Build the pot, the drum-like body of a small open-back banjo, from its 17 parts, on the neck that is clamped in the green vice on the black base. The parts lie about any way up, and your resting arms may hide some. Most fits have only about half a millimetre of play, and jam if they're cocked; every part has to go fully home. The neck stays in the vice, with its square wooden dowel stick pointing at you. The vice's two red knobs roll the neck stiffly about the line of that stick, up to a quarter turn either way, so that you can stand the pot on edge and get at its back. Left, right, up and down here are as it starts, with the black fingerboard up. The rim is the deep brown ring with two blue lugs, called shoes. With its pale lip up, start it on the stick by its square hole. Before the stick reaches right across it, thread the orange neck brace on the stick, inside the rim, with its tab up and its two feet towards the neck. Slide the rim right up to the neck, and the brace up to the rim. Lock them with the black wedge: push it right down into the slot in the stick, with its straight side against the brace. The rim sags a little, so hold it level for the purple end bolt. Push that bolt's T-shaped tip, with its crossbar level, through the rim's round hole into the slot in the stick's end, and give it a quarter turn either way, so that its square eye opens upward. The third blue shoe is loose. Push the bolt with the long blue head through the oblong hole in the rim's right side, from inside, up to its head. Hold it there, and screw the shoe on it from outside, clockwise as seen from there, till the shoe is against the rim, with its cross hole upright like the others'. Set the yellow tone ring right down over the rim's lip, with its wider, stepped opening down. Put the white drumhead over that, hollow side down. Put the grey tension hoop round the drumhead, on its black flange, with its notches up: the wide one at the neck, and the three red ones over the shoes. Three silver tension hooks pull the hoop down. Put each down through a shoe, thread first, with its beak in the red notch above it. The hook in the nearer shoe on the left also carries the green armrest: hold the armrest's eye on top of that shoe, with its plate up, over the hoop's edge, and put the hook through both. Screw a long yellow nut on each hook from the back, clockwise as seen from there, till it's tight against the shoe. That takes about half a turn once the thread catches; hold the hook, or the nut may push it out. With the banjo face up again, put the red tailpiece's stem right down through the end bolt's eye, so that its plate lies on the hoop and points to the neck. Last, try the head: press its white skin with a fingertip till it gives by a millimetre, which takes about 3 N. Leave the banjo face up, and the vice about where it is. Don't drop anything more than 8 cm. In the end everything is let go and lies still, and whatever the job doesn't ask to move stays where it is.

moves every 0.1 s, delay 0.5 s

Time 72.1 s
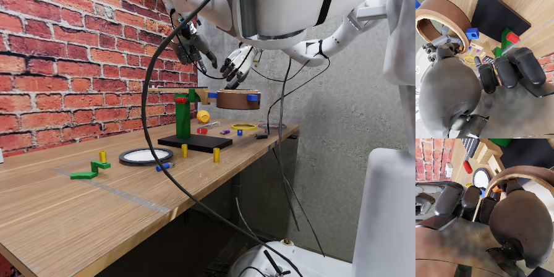C512 R516503475440571537553501585011e622461537 L501484456546588509447519583053e526470344

R490499508
R491499508
R493500507
R493500507
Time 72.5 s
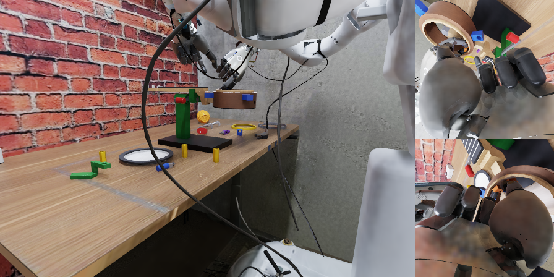C512 R513503477440571537553501585011e620461536 L501484456546588509447519583053e526470344

R492499507
R493499507
R495499505
R497500504
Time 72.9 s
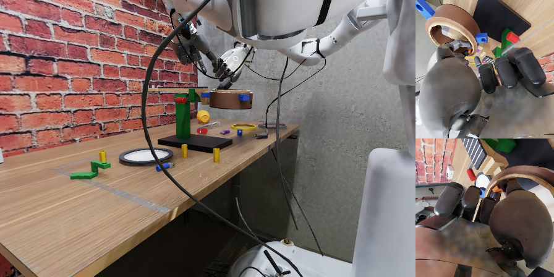C512 R510503478440571537553501585011e618460536 L501484456546588509447519583053e526470344

R498500504
R498500503
R498500503
R499500503
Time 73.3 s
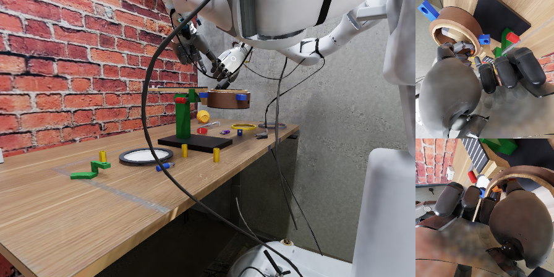C512 R508503480440571537553501585011e617460536 L501484456546588509447519583053e526470344

R499499503
R499499503
R499500503
R499500503
R499499503
R499499503
R499500503
R499500503
R499499503
R499499503
R499500503
R499500503
R499499503
R499499503
R499500503
R499500503
R499499503
R499499503
R499500503
R497500504
R496500505
R495500506
R496499505
R496499506
R495500506
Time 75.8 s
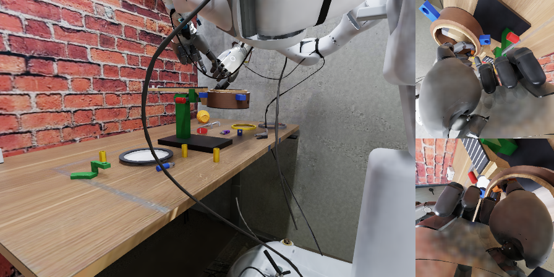C512 R507503480440571537553501585011e616460536 L501484456546588509447519583053e526470344

R494500507
R495500506
R496500506
R497500506
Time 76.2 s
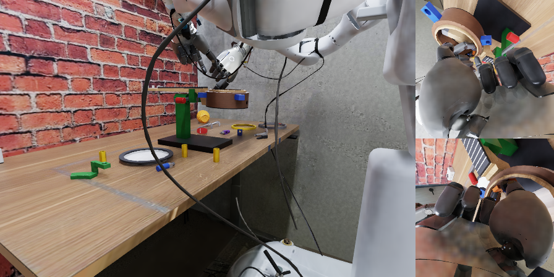C512 R507503480440571536553501585011e616460536 L501484456546588509447519583053e526470344

R497500506
R497500505
R497500505
R497500505
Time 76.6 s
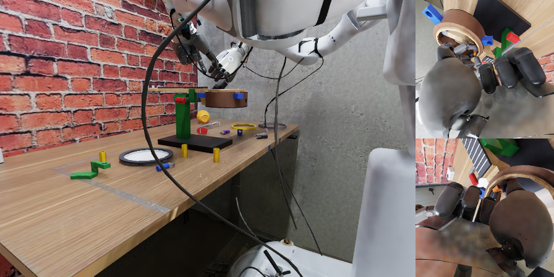C512 R506503481440571536552501585011e615459536 L501484456546588509447519583053e526470344

R497500505
R497500506
R497500506501502501516
R497500505501502501516
R497499505501502501510
R499500505
R499500505
R499500505
R499501505
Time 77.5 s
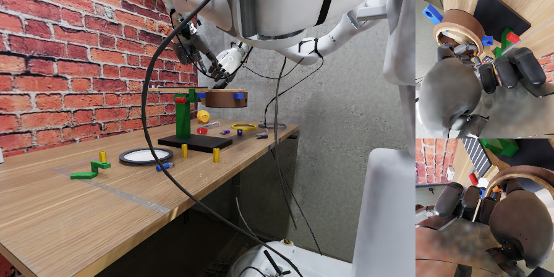C512 R505503481439571536552501585015e615459536 L501484456546588509447519583053e526470344

R499501504
R499500504
R499500504
R499500504
R499501504
R499501504
R499500504
R499500504
R499501504
R499501504
R499500504
R499500504
R499500504
R499501504
R499501504
R504487500
R510474496
R512463492
R507474494
R509483501499506502500 Le499493495
R515486507498514503500 Le498492494
